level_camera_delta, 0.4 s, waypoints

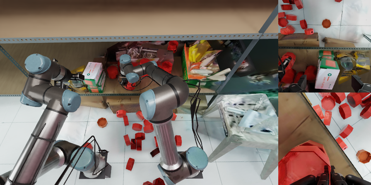R -137 979 761, -9 99 7, -59 0 -81, 5. L -386 644 539, -1 88 48, -100 -1 -1, 87. Camera 1424, -2 82 57, 100 3 0

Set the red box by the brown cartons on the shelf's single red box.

R502506500500500500496
